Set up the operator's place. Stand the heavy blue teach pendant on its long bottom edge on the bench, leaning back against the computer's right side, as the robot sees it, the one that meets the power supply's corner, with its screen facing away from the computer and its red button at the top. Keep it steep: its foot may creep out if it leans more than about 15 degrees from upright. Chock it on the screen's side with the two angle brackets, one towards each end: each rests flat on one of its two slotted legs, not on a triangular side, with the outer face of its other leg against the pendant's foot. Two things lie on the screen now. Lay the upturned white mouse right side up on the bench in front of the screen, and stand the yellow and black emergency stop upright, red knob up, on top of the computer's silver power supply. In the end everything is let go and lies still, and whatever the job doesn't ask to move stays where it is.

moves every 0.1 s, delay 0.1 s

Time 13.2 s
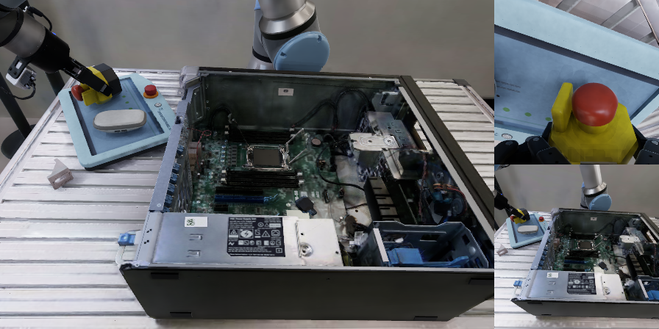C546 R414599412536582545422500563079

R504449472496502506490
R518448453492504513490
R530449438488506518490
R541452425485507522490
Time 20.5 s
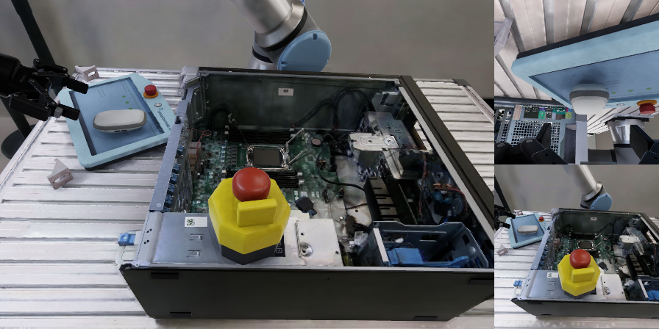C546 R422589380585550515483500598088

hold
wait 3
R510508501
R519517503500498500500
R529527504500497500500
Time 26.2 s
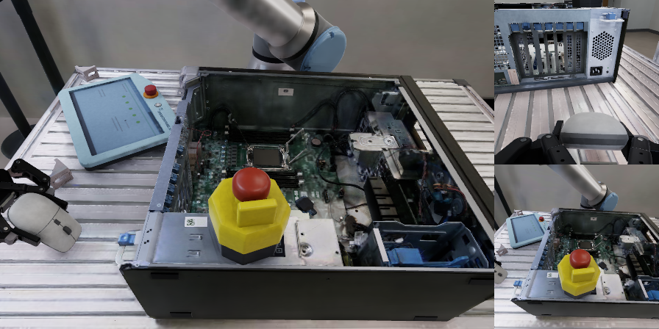C546 R428602314586547481478500402062

R482515505
R481516505
R483518505
R484520505
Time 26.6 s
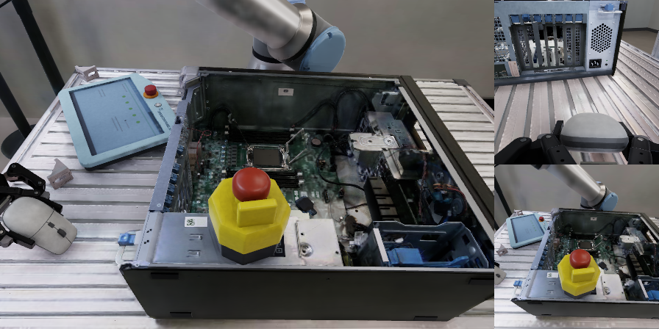C546 R423605315586547481478500402062

R487521504
R489520504
R492516503
R494511502
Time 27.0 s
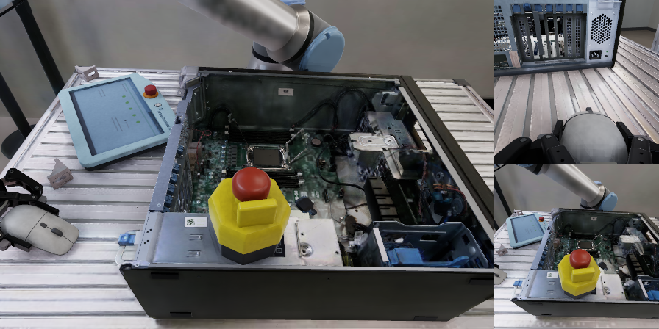C546 R421609316586547481478500402062

R496507501500500500518
R498504501500500500518
R498503501500500500519
R499502501500500500519
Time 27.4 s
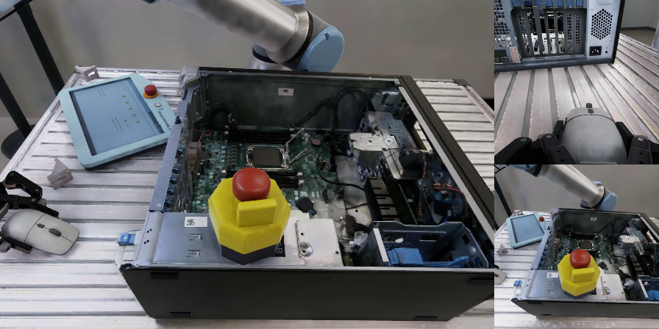C546 R420611316586547481478500402064

R499502500500500500517
hold
hold
hold
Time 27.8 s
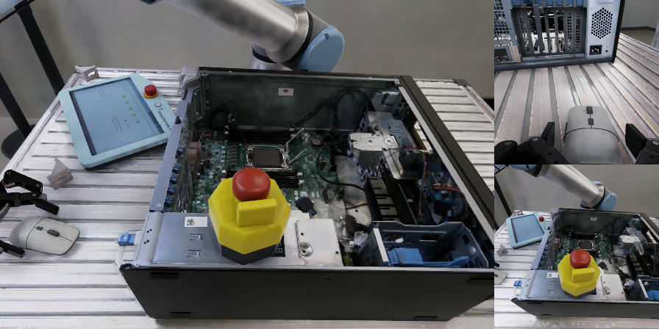C546 R420611316586547481478500402080

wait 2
R498487501
R496475501
R497461509501502502500
R497451517503503504500
R505455540507508510500
R513464560512513515500
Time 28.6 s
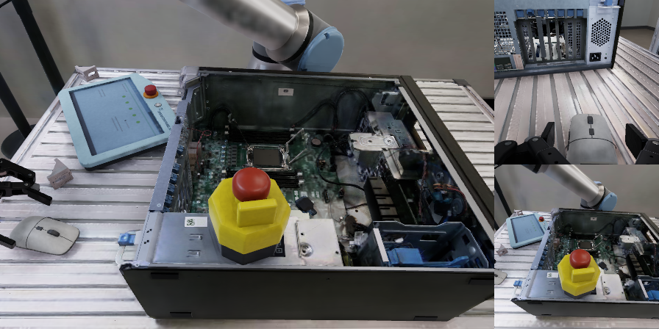C546 R419601320584550479475502403080

R520474579515517520468
R526481592518520524468
R530486600520521526468
R532489604520522527490
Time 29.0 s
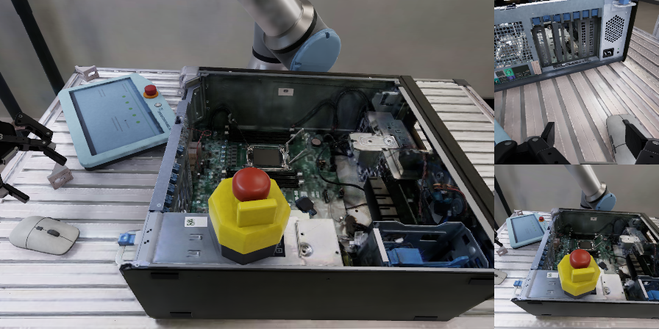C546 R423596338572566476462508408067

R532491606521523528481
R532492607521523528500
R532492607521523528500
R532492607521523528500
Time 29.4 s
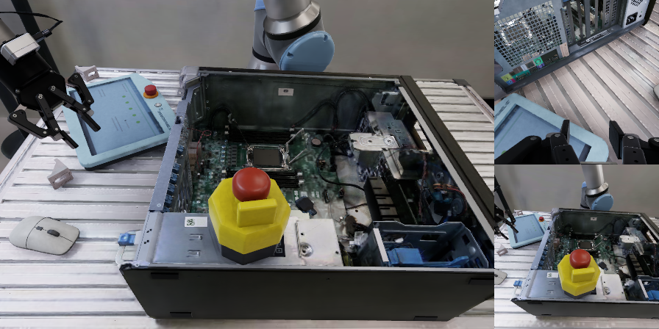C546 R430593367546586478441511420048

R532491607521523528500
R532491607521523528500
R531491603520523526500
R530492598519522525500
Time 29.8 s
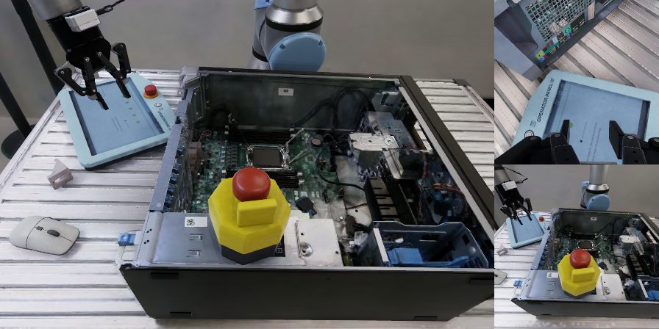C546 R436591390524596486427508432048

R526493586517519522500
R523494576515517520500
R517496553511512514500
R511498534507507509500
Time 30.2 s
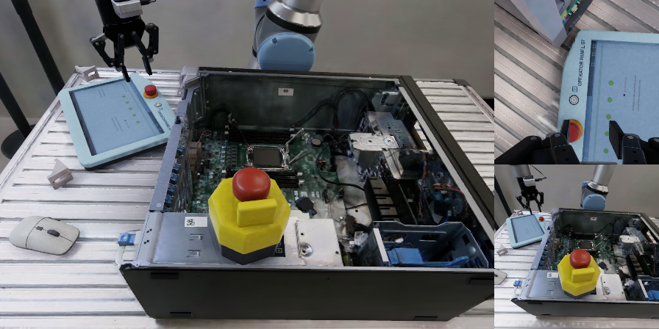C546 R441589410504600497417502445048

R507499519504504505500
R504500509502502502500
R503500504
R502500502
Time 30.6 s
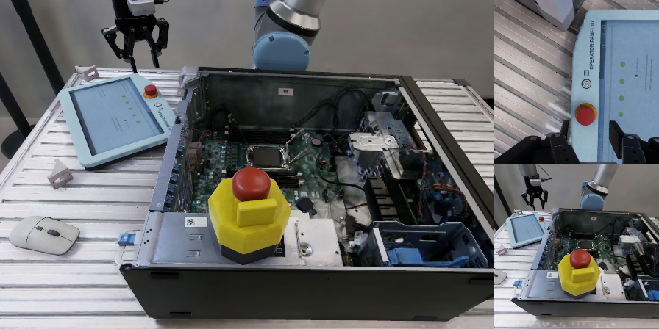C546 R442589415500600500415500448048

hold
hold
hold
hold
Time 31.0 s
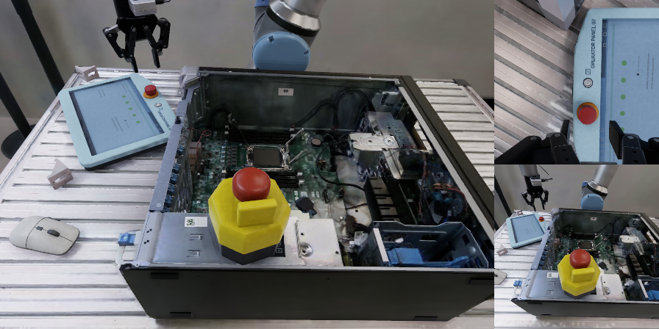C546 R443590415500600500414500448048

hold
R500515500
R500530500
R500541500
R500547500
R500543500
R500537500
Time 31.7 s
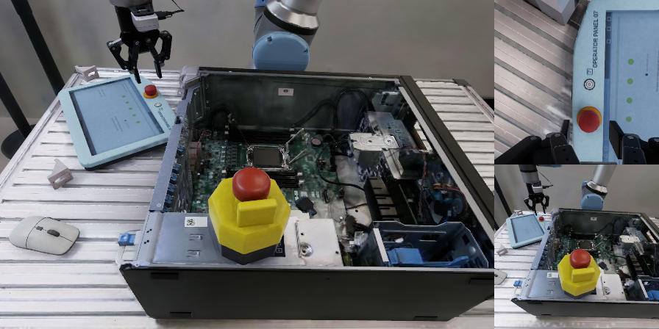C546 R443599415500600500414500448048

R500526500
R500516500
R500509500
R500504500
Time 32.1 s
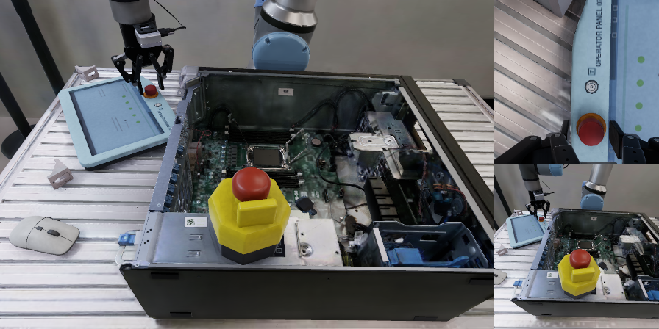C546 R443605415500600500414500448048

R500502500499500500460
R499500500499500500460
R499500500500500500460
hold
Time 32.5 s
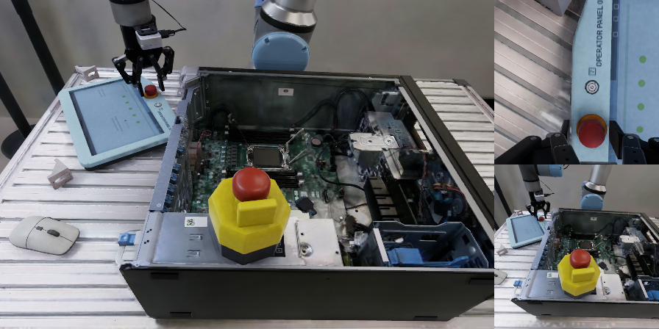C546 R443605415500600500414500448033

R500499500500500500465
R500499500500500500470
R500499500500500500470
R500499500500500500470
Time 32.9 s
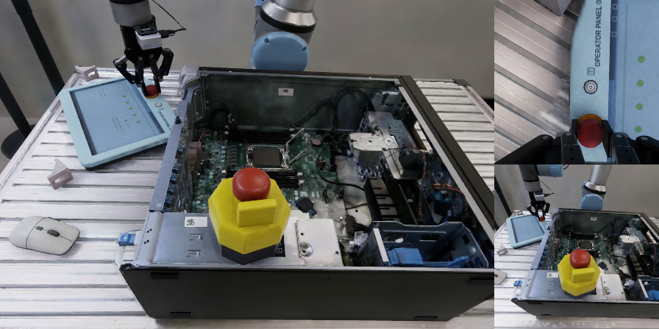C546 R443605415500600500414500448030

hold
R499492499502500496490
R498485498505500492490
R495477497507500488490
R493472496509500485490
R491468495510500483490
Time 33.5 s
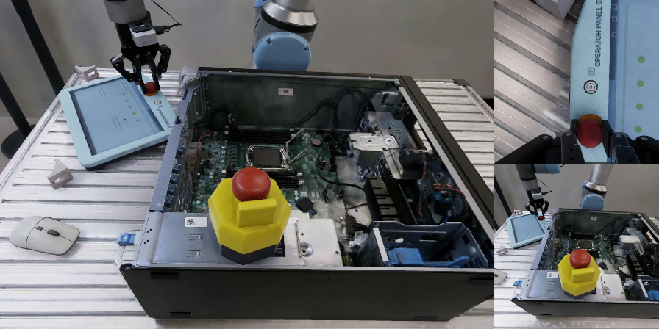C546 R442601414509599504415510449030

R489466494511500482490
R488463493512500480490
R487462493513500479490
R485460492514500478490
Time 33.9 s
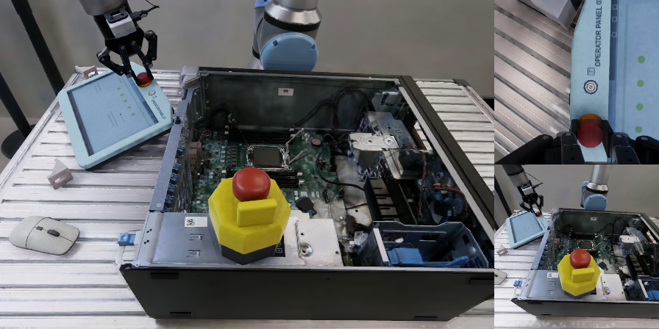C546 R440593413523597513417526450030

R484458491514499477490
R480457489515499475490
R478455487515499474490
R474454485516500473490
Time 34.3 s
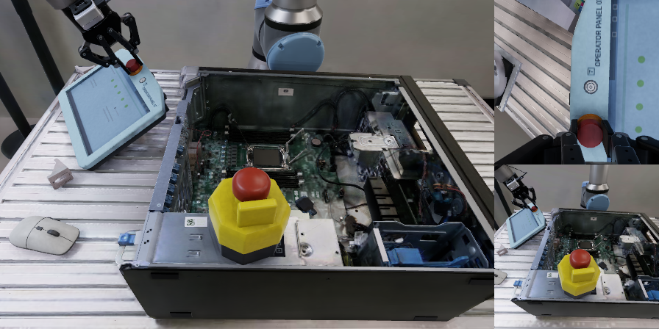C546 R435582410544586526426551455030

R471454483517500472490
R473455477517501472490
R475457471517503471490
R486462460516507472490
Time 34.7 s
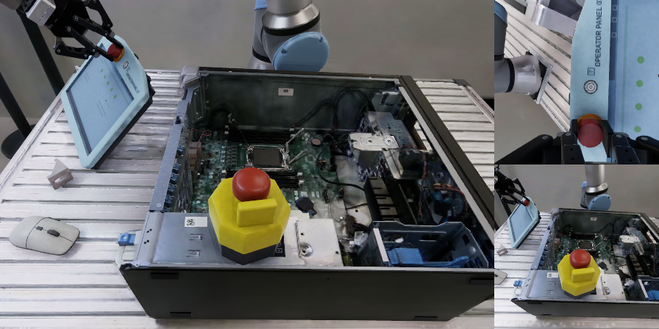C546 R429573406560572535438570463030

R496466450515511472490
R508472437513515473490
R517477428512519474490
R527482421510522476490
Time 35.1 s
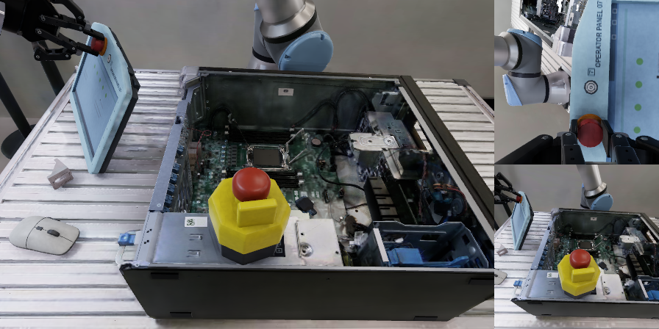C546 R429565394578551536454586478030

R534486416508524477490
R540488414506525479490
R544490413505525481490
R546492417504524483490
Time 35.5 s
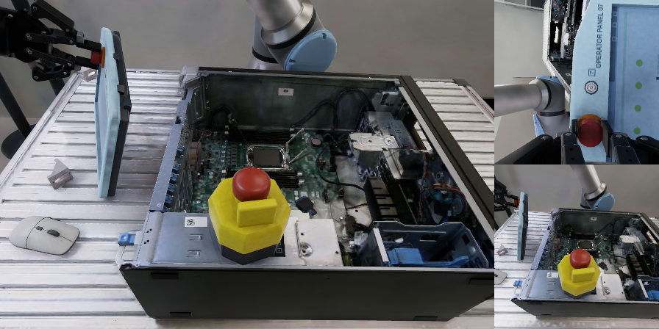C546 R438562374592534521467594492030

R547493420503522484490
R545495429502518486490
R543496437501515487490
R538497450501510490490
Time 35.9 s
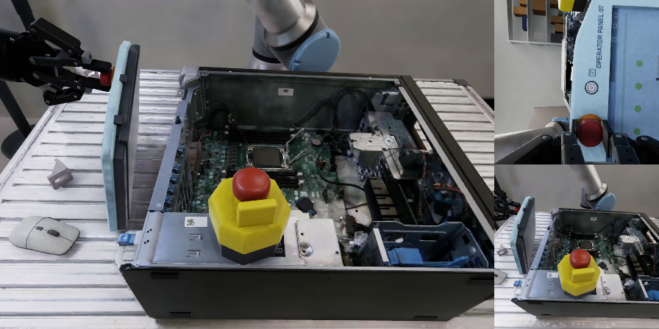C546 R449561355598522505478598499030

R533497462501506492490
R528497475501503494490
R525497485500502496490
R521498492
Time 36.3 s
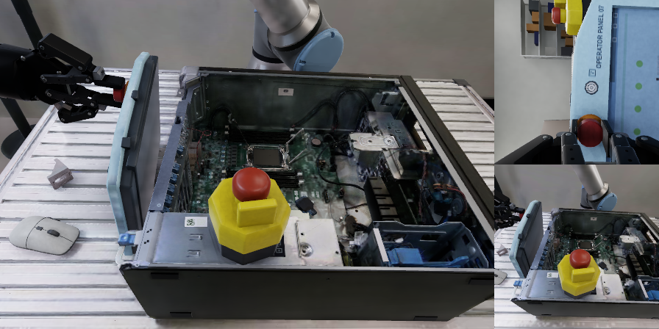C546 R457561347599516500484599500030

R517497496
R512497498
R507498499
R504498500
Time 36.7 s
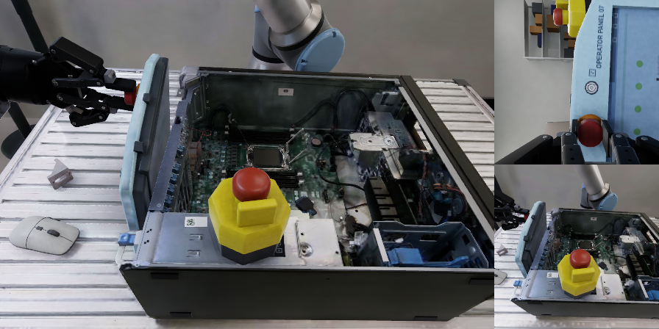C546 R461560346599514499486599500030

R503498500
R502498500
hold
hold
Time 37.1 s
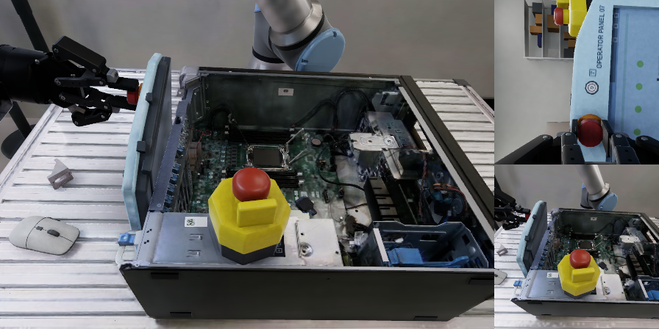C546 R461560346599514499486599500030

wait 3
R500502500
R501503500499502500490
R502505500497504500490
R503507500496505500490
R503508500495506501490
R503508500496505501490
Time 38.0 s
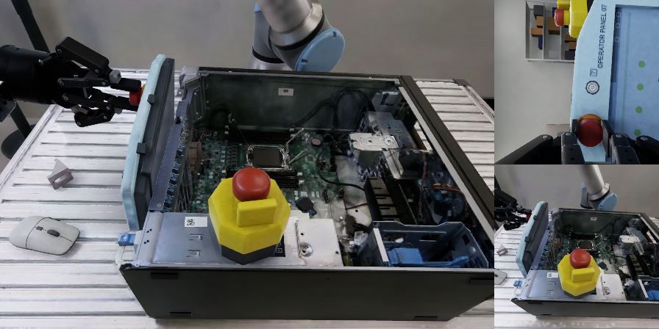C546 R462561346599514496486599498030

R502508500497504501490
R501507500498503501490
R500505500
R500503500
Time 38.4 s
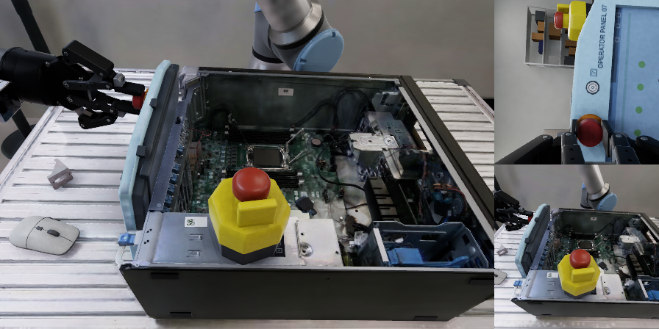C546 R463562346599514493485599497030

R499502500499500500522
R499501500500500500522
R499501500500500500522
R499501500500500500522
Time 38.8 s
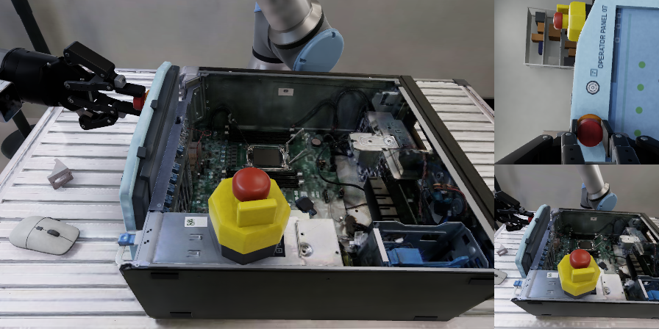C546 R463563346599515492485599496034

R499501500500500500518
hold
hold
hold
